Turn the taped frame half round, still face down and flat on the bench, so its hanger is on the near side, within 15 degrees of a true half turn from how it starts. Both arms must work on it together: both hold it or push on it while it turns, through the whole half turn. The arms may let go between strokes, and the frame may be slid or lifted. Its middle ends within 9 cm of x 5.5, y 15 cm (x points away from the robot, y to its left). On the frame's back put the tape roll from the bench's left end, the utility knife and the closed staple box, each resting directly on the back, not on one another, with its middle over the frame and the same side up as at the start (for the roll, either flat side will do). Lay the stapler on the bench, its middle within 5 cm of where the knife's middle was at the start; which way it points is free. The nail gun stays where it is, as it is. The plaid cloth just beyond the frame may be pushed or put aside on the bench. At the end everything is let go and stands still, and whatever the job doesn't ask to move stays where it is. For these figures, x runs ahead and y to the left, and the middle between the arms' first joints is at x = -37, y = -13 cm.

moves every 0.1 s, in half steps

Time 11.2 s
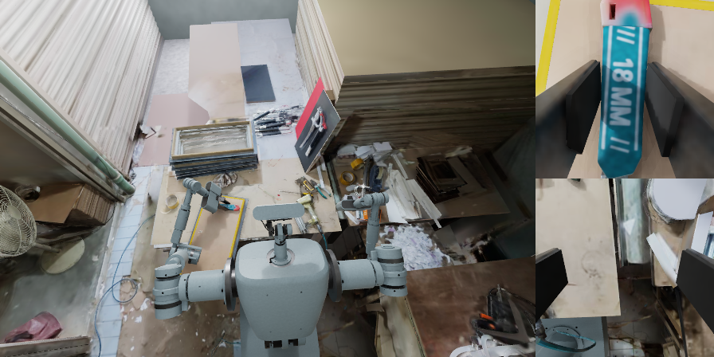C559 R612814389498597526600502502087e634804316 L443825397550586496491501400036e389794323

L500504498500500500524
L500500498500502500517
hold
hold
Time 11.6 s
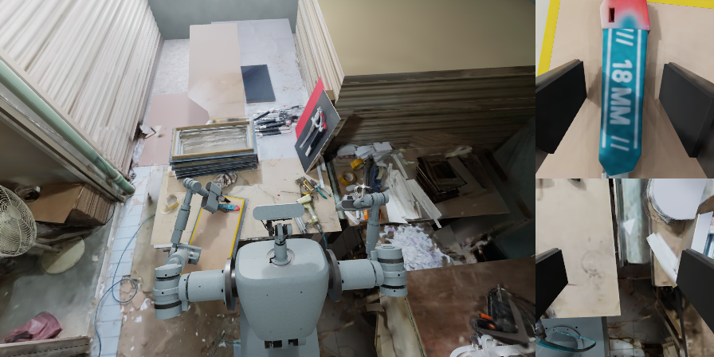C559 R612814389498597526600502502087e634804316 L442825397550586496490501401056e389794323

hold
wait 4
R475500508498502504462 L498490502
R451498516497504508462 L496480502
R420494528497506512479 L494470502
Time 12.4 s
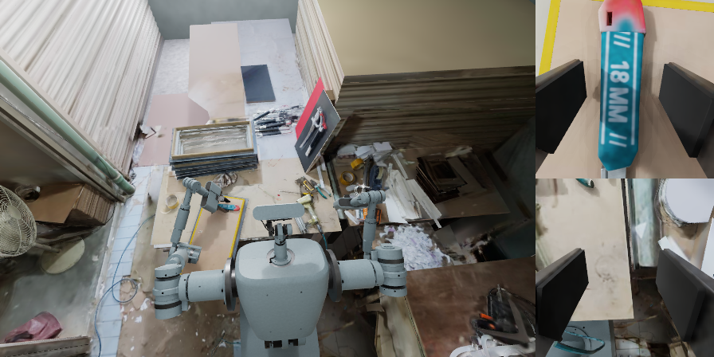C559 R606813391495597525600506499053e629804320 L442823396550586495489500401056e389793324

R397494534495508516500 L492460501
R383492539495508518500 L486458499500498500460
R379490541495508520500 L480460499500498500460
R371492530492508521500 L472474496496486504461
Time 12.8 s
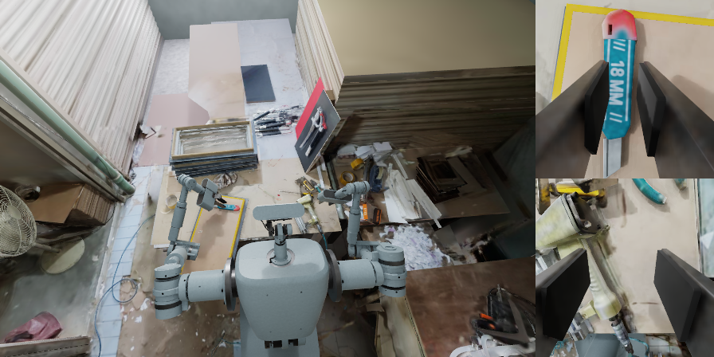C559 R581812399483596521598519491051e610803328 L439815396550587495492499400013e387792326

R372494519492510523500 L469490492491474509480
R370494498492510523500 L465500487489470511500
R373496478492510521500e400496474 L465506485489468509500
R376498463495508520500e405500457 L461510485489468511500
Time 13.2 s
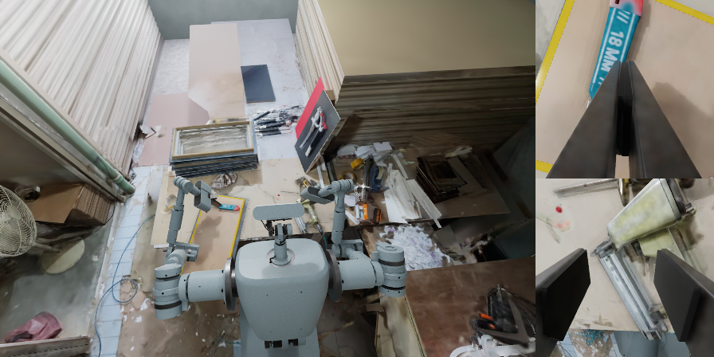C559 R554811398469593518592534482051e591802326 L431814393543590499516492402000e386793323

R377498451493508518500 L457510483489470511500
R382500439493508518500 L453510480489468511500
R385500433495506518500 L449510480489468511500e503512482
R387502429493508519500e463508431 L445510478489468511500
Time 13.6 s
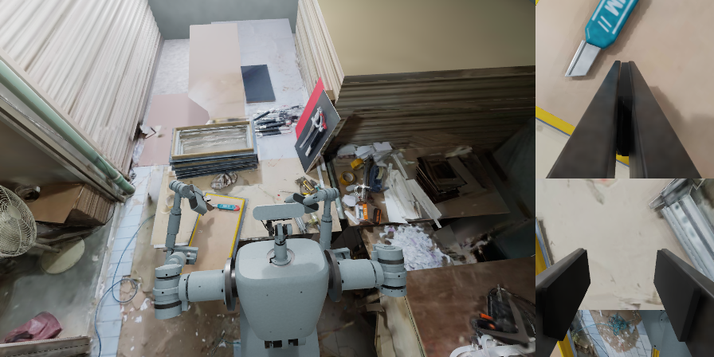C559 R529811386458589516585545474051e576802313 L420816389535594501540486409000e386794319

R387502429493508519500e477508434 L444510478489468511500
R393504430493508518500 L447510478489468511500
R389502428493508519500 L447510480487466511500
R389502428493508519500e491504435 L449512480487468509500
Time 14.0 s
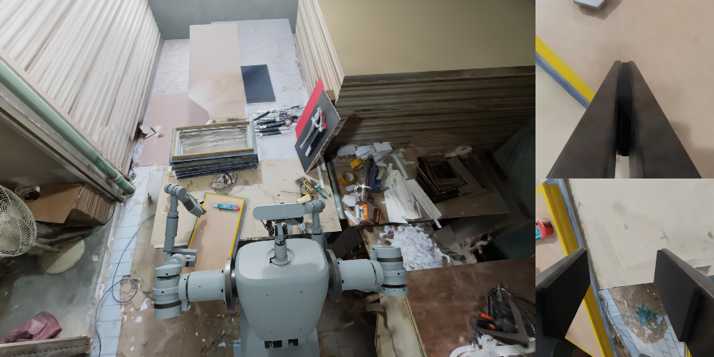C559 R508811374448584515577554467051e569802299 L410818385528596500560483422000e385796316

R391502430493508518500e508508448 L453510480489470509500
R393508430493506516500 L455512481489468511500
R393508430493508518500 L455514483489468511500
R393510430493510519500e508502442 L461514485489472509500
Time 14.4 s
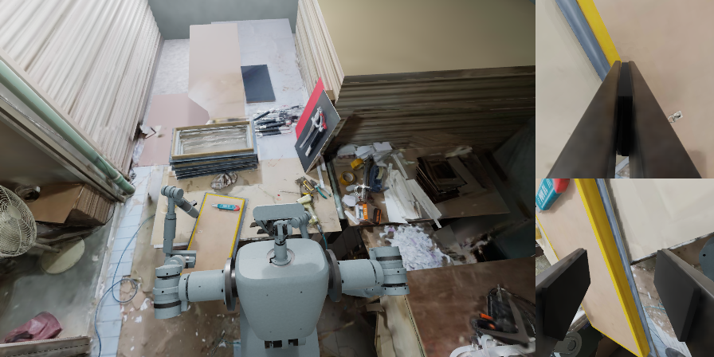C559 R481811357436575516564564457051e568802283 L399821381520598497580482442000e384797314

R393518428493508519500e521508455 L465512485491474509500
R403524433495506516500 L471510488493478508500e512506497
R407526435493508516500 L475510490494482506500e514506499
R431520451493504512500e519508491 L482508493496486504500
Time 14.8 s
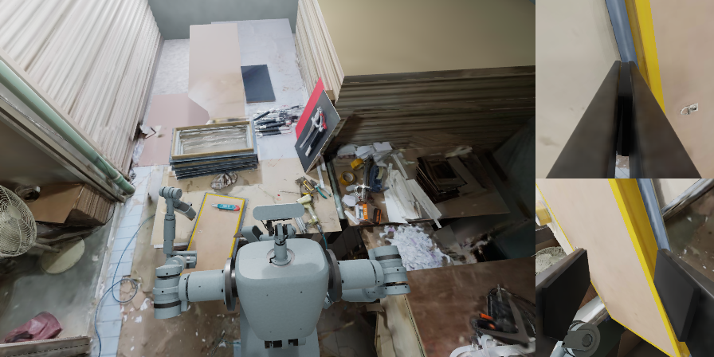C559 R460816344428567517553569450051e569802273 L392823378515599495589484457000e385797313

R453516464495502508500e529518520 L486506495496490504500
R479510488 L494504498498496502500
R494504494
hold
